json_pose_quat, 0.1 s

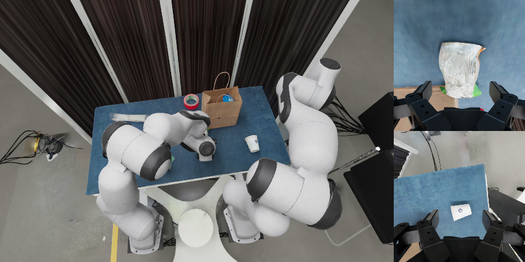R 358 -506 348, 0 0 -100, -99 11 0, 65. L 397 -91 79, 53 -2 -85, 4 100 0, 85. Camera -133 -22 1202, 47 -3 -88, -9 -100 -2
{"right": {"position": [0.358, -0.506, 0.348], "rotation": [0.002, -0.669, 0.743, 0.000], "gripper": 0.065}, "left": {"position": [0.397, -0.091, 0.079], "rotation": [0.276, 0.019, 0.961, -0.005], "gripper": 0.085}}

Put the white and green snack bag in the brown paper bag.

{"left": {"position": [0.403, -0.094, 0.067], "rotation": [0.294, 0.027, 0.955, -0.009]}}
